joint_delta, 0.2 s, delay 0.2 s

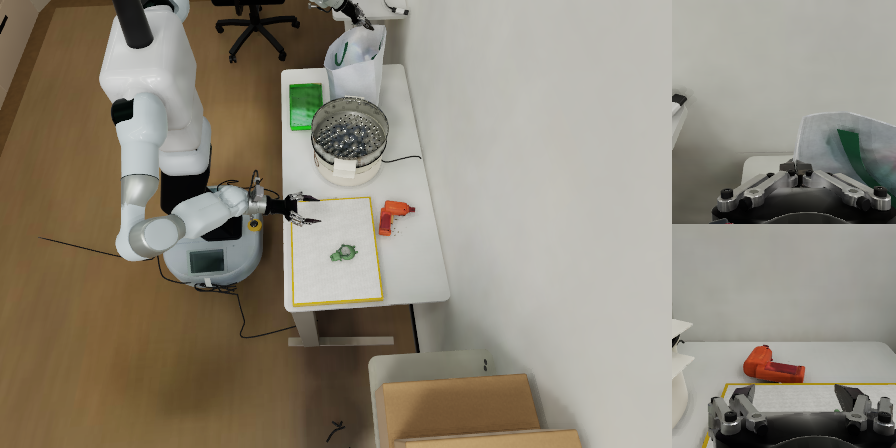R joints -49 13 -37 117 62 25 44, 462 -323 171, 94 0 -33, -1 -100 -3, 81. L joints 123 42 -62 -75 -124 15 -9, 730 433 300, 73 1 -68, -1 -100 -4, 3. Camera 469 -1011 1415, 4 45 -89, 100 -8 0

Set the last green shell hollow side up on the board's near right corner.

R418522526376522578460499 L500500500500500500500497
